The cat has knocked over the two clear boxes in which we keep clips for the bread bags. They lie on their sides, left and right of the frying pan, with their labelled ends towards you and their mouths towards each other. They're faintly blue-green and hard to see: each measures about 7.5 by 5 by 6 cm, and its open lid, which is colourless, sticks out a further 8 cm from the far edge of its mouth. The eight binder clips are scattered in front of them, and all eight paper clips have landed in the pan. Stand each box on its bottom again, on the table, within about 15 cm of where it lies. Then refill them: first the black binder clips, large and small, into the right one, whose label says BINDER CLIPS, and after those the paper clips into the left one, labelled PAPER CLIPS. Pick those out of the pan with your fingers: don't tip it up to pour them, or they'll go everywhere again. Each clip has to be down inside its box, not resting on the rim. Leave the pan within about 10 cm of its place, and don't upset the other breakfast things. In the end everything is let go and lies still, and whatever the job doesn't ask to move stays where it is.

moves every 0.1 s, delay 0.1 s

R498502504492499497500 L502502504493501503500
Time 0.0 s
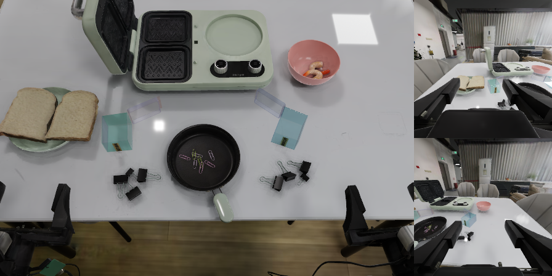C562 R574628296493511599600497508084 L432624295501505600600505499084

R496504509484497494500 L503505508486502507500
R494502512481496492500 L504505512481503510500
R493490513484495491500 L506497514482504511500
R493486516486495490500 L507492515483505511500
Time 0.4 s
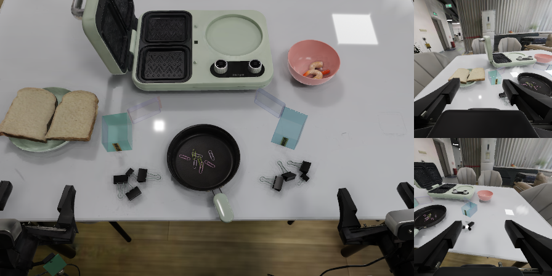C562 R572634298490534594599493513084 L432630297501525597599512496084

R493487518485494489500 L507493516483506512500
R493489519485494489500 L507494517484507512500
R493489520485493489500 L507495518484507512500
R492490522486492488500 L507496519484508513500
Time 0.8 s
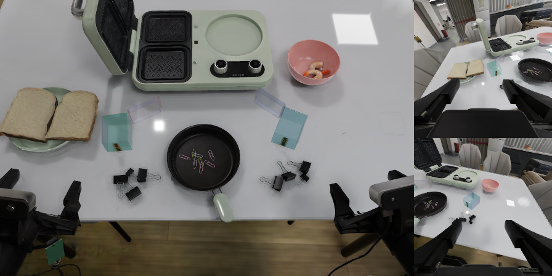C562 R570635303489554583596485522084 L434632301503545589596524485084

R491491523486491488500 L508496520484508513500
R490492524486491488500 L508497520485509513500
R490493524486491488500 L509497520485509512500
R490493525486490487500 L508498521485510513500
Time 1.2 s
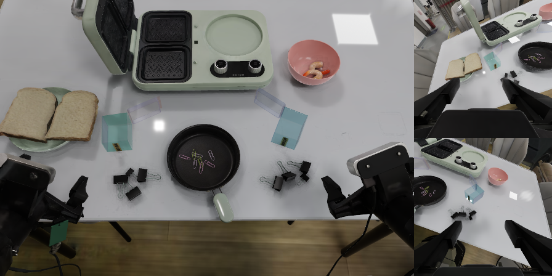C562 R566637309489571570591478536084 L436633306503562578589533470084

R491493525487490487500 L508499521485510513500
R491494525487489486500 L508499521485511512500
R491495525487489486500 L509500521486511512500
R491495526488488486500 L509500521486512513500
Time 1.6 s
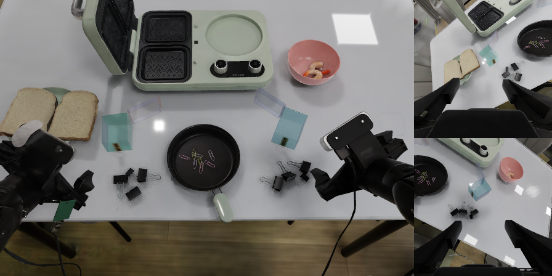C562 R562640316493584554582474552084 L437636312501576566579540453084

R491495526488488486500 L509501521486511512500
R491494526488488486500 L508500521486512513500
R491494526488488485500 L508500520486512513500
R492494527488487485500 L508500520486513513500
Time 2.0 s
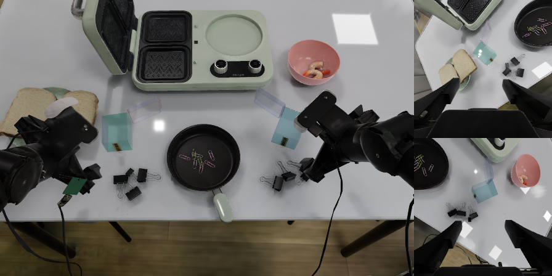C562 R558643325498592539569473567084 L440639319499586551566539436084

R492494526488487485500 L507501519486513513500
R493493527488487485500 L507500519487514513500
R493492527488487485500 L507500518486514513500
R493490527489487485500 L507499518487514513500
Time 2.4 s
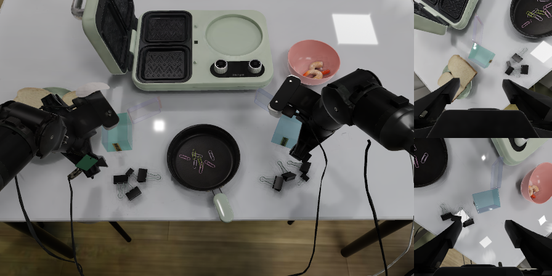C562 R552648336507597525553475581084 L443642327494592538549536421084

R494488524490488486500 L506498516488513512500
R498484516493491489500 L503495510491509509500
R504479506497496492500 L502494509491509508500
R508475498499499495500 L502493509490509508500
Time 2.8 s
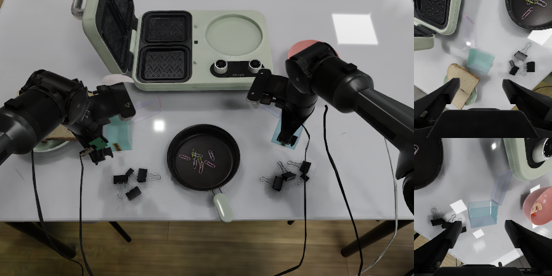C562 R548652344514598517540479589084 L445646333490595528535530411084

R509472496501500496500 L503493508491509509500
R509472495501501497500 L502491505492508508500
R509472495501501497500 L501489503493506507500
R509472495501501497500 L500487502494505506500
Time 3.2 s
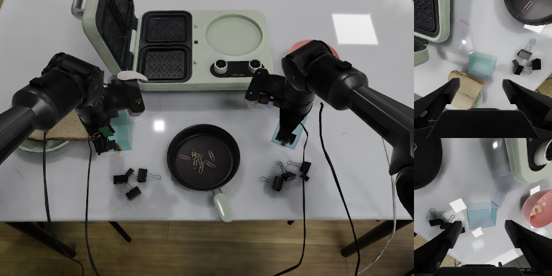C562 R548652344514598517539479590084 L447648338486597521523524406084

R508475495501501497500 L499487500495504505500
R506483495 L499486500495504505500
R504492495 L499486500495504505500
R502498497 L499484497496502505500
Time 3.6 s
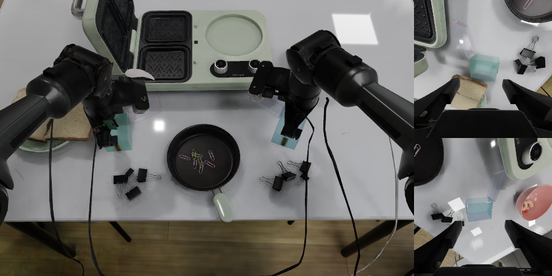C562 R550645343516597518539477589084 L448650341484597518517520404084

L498483494497501504500
L497482492498499503500
L496481493
L496481492
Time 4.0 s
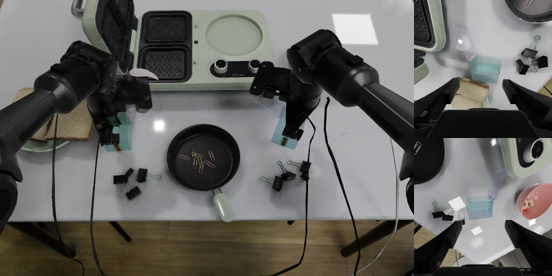C562 R550645343517597518539477589084 L448651341483597517515520403084

L496481492
L496483492
L497487494
L498493495
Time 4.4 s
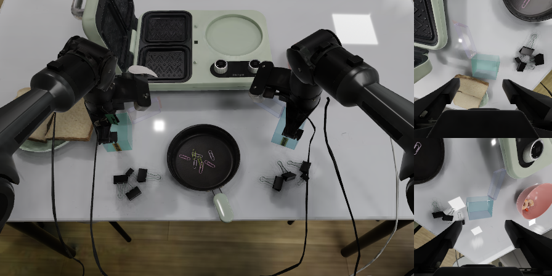C562 R550645343517597518539477589084 L448646340482597517515519403084

L499498497
hold
hold
hold
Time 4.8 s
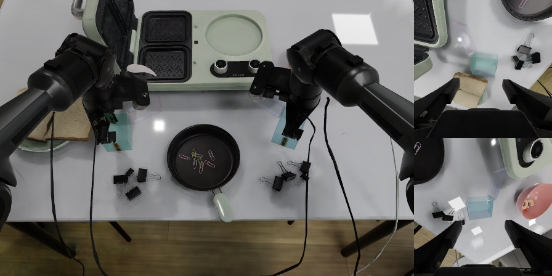C562 R550645343517597518539477589084 L447646340481597516516519403084

hold
R501511499498500502500 L499512500
R502523498496500504500 L498523499
R502533498493500505500 L497533499497501499500
R502539499492500505500 L498538502494501499500
R500529500494500504500 L500529502495501499500
R501522501494500504500 L499523502494500498500
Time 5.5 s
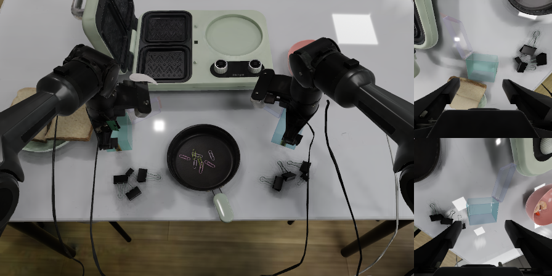C562 R551655343513598511540484590084 L447655339480597512514515402084

R501518503493500504500 L500519505493500498500
R501519503491500505500 L500520505491500497500
R501518502490500506500 L500520503490500497500
R500518498491500505500 L500519498490500497500
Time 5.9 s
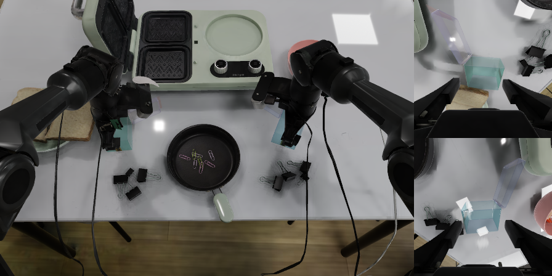C562 R551660345510599505541492591084 L447660342482598506514509401084

R499515496492500504500 L500516496491499498500
R498513495493500504500 L501514496493499498500
R499508495495501503500 L500509496495499498500
R499508495496501503500 L500509496496499498500
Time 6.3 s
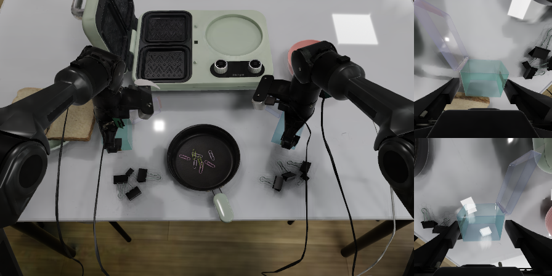C562 R551664345507600499541498591084 L447664342482598500514503401084

R499508496497501503500 L500509496496499498500
R499510496496500503500 L501510496496499498500
R499511496497500503500 L501511496497499498500
R498508497497501502500 L501508497497499498500
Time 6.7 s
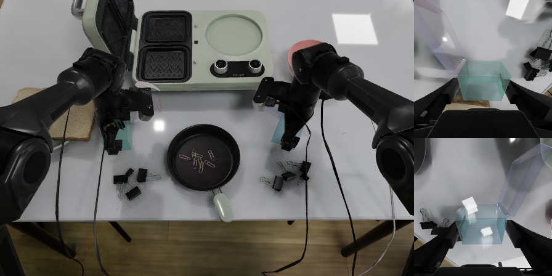C562 R551666345507600497541500591084 L446667342483598498514500401084

R498505497498501502500 L501505497
R498504496498501502494 L501504498499499498494
R498502496498500502494 L501503498499499498494
R498502496498501502489 L501503498499499498489
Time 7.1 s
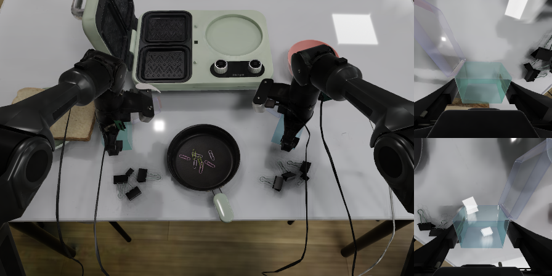C562 R551667345507600497541500591079 L446667341483598497514500401079

R498502496498501502489 L501503498499499498489
R499502497499501502492 L500503498499500499492
R500502497499500501494 L500503498499500499494
R499502497499500501494 L500503498499500499494
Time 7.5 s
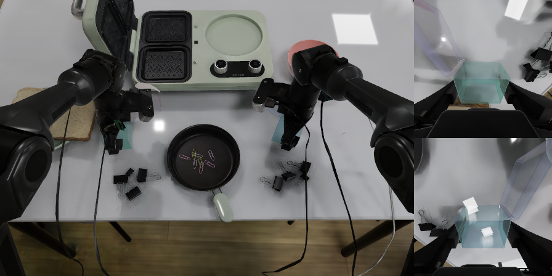C562 R551667345506600497541501591077 L446667341484599497514499401075

R500502497499500501504 L500502498499500500504
R500502497 L500502498
R500502497 L500502498
R500502497 L500502499
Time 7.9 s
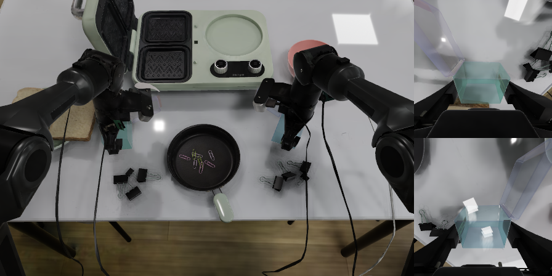C562 R551667345505600497541501591077 L446667341484599497515499401075

R500502497 L500502499
R499502498 L501502499
R500501498 L500502499
R500501498 L500502499
R500501498
R500501498
R500501498
R500501498
R500501498
R500501498
hold
R499485500505500499500 L502485501505499501500
R498469501511501499500 L504470502511499502500
R497467506519502499500 L507469504518499502500
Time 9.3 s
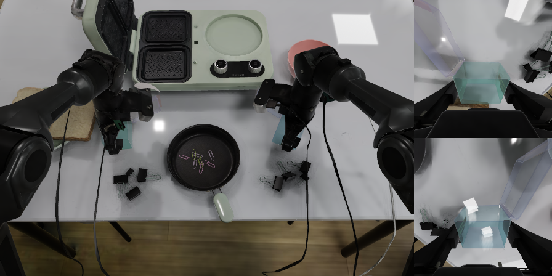C562 R551666342505600496542501591077 L447667340484599497517500401075

R495466516527502500500 L511469510525500503500
R494473523532501501500 L513475516529500500500
R493477526533501502500 L514480518531501498500
R493478527533501505500 L515481518530501495500
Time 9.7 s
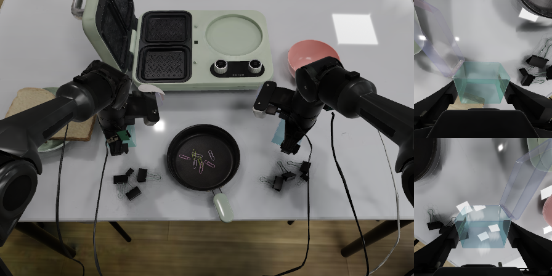C562 R550661341506598517544482588077 L450662340481596520518523404075

R491478529533500507500 L516481519530501492500
R488477531533499511500 L518480521529502487500
R485477531533498513500 L520479521528502484500
R483476532531497516500 L523478522525503481500
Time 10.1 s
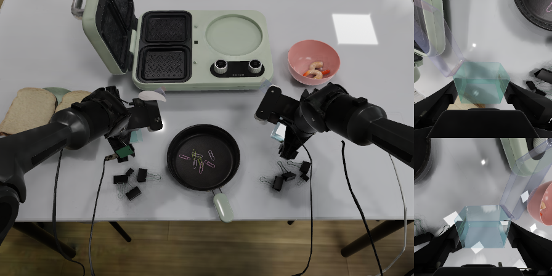C562 R550661343501591540549464580077 L453662343488589543522545413075

R481475532530496519500 L524478521523503479500
R480475532528496522500 L525478521520503476500
R478474532526496525500 L524478520518503474500
R477475530523495527500 L525478519515503472500
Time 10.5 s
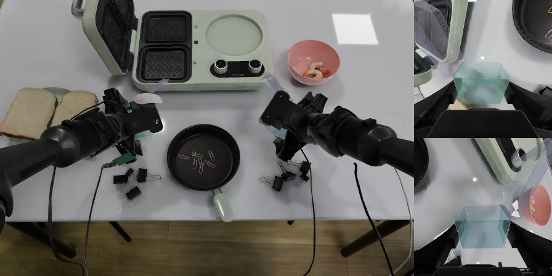C562 R548661347486581558557459571076 L458662346506581558532553422075

R476477528520494528500 L526479517512503471500
R476479526517493530500 L526480517509504471500
R475480523514493530500 L527481516506505470500
R475481520512492531500 L527483513503505470500
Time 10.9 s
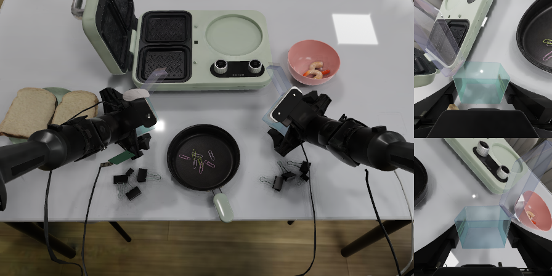C562 R546661352468568566566466567076 L463661349526573563546547425075

R475482517510492531500 L526483512502505470500
R475482515508491532500 L525482512500506470500
R476482513507491531500 L525481512499506470500
R479480511507492524500 L521480511500505478500
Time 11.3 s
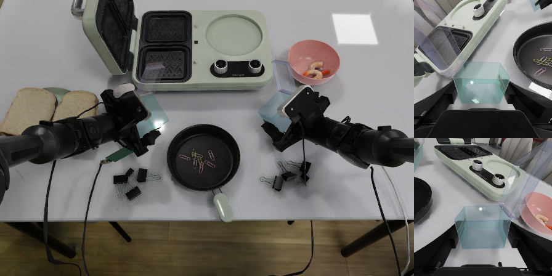C562 R543663354450556566572485567076 L467663351547566558556529422075

R480479510507492522500 L520480510500506480500
R481479510506491522500 L518479511500506480500
R481479510507491522500 L519479511500506480500
R483477509507492517500 L518478511499506479500
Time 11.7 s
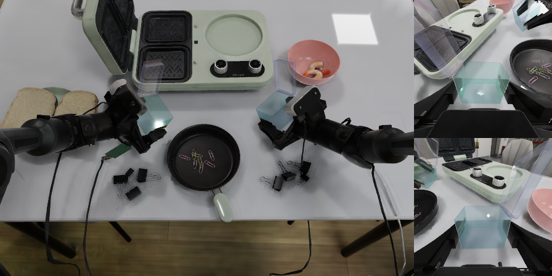C562 R541664356440548564572499569076 L470664351559562552557514419075

R485476507508493512500 L518478510498507479500
R486476507508495510500 L517478510499507480500
R487476507508495509500 L515476508502506485500
R487476506508495509500 L512474507504504489500
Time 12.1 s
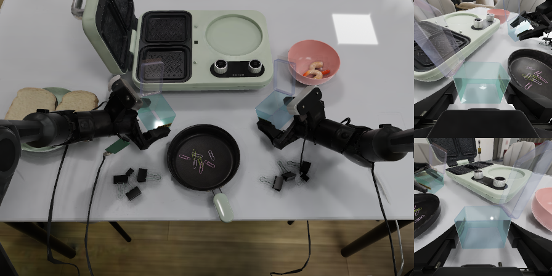C562 R541664356437546563571501570076 L473665352569556545555499417075

R487476506508495509500 L510474507506503492500
R488476506508496508500 L510474507506502492500
R490477505507497507500 L509474508506502492500
R492479504507498506500 L509474508506502492500
